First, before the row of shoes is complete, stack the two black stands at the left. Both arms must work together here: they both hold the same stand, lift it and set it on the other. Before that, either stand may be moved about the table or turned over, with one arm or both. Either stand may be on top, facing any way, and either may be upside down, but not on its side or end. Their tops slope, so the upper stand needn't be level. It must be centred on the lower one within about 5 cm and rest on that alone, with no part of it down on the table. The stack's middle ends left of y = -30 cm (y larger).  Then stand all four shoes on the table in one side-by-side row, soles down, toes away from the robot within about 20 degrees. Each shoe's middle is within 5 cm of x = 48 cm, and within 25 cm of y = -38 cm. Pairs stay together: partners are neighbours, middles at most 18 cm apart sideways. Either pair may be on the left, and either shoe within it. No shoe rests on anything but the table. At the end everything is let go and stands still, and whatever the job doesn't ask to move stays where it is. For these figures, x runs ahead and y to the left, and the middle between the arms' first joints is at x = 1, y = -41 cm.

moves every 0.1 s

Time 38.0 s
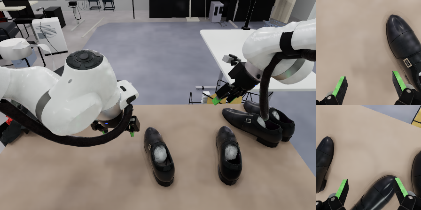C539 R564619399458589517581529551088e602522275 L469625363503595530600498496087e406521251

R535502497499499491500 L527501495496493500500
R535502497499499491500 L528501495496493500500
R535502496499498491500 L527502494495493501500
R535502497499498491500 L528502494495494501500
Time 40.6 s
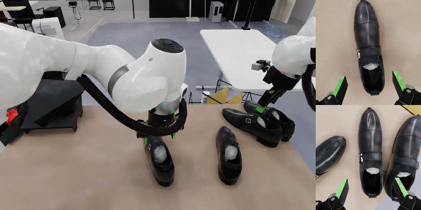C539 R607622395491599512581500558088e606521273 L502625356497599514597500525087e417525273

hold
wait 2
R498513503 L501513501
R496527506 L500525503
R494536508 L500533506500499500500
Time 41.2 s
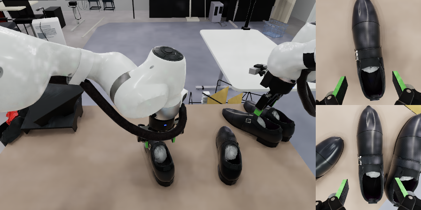C539 R607629396492599511582500558088e605522276 L502632357497599513597500525087e418527276

R494534508 L499531507
R495529506 L499527507
R496531505 L499528505
R497529505 L499524505
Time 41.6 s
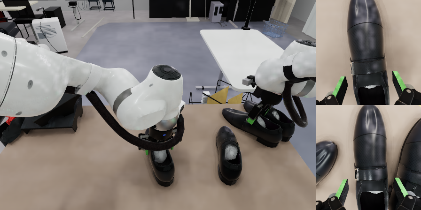C539 R605642398492599511582500558088e601524284 L502644359496599512597500526087e420529282

R497524504 L499519504
R498515502 L499512502
R499511501 L499510501
R499506500500499500469 L500505501501500500469
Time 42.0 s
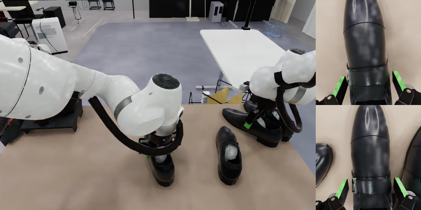C539 R604648399492599511581500558087e599526288 L502649359496599513597500526086e421531284

R499503500500499500469 L499502501501500500469
R500500500500500500472 L499500501501500500472
R500500500500500500481 L499500501501500500482
R500500500500500500482 L499500501501500500482
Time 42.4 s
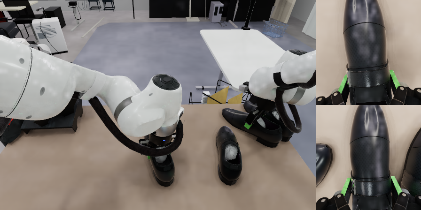C539 R604648399492599512581500558075e598526288 L502649359496599513597500526075e421531284

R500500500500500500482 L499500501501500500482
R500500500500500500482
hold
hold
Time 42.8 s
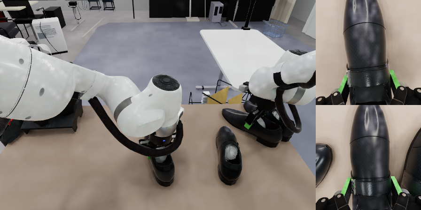C539 R604648399492599512581500558075e599526288 L502649360496599514597500526075e420530283

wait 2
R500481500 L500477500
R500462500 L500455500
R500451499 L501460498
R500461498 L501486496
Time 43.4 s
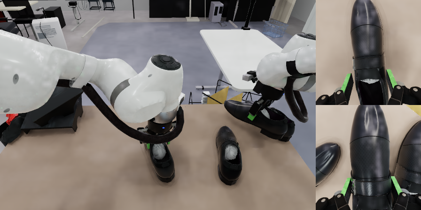C539 R604634399492599512581500558075e602523281 L501636360496599515597500526063e418527278

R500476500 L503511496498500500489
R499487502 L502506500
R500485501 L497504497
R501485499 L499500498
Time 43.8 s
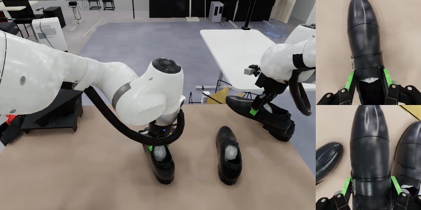C539 R604628399492599512581499558075e603522279 L502638360496599514597500526057e419528279

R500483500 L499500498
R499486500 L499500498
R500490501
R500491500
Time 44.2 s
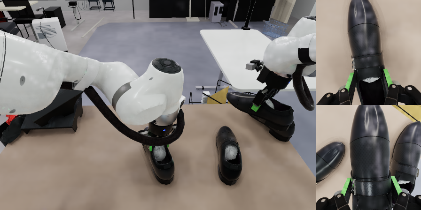C539 R604623399492599512581499558075e604522277 L502638360496599514597500526057e419528279

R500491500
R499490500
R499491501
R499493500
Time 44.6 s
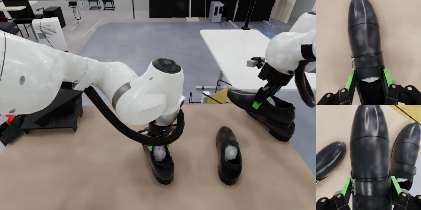C539 R604620399492599512581500558075e605522276 L501638360496599514597500526057e419528279

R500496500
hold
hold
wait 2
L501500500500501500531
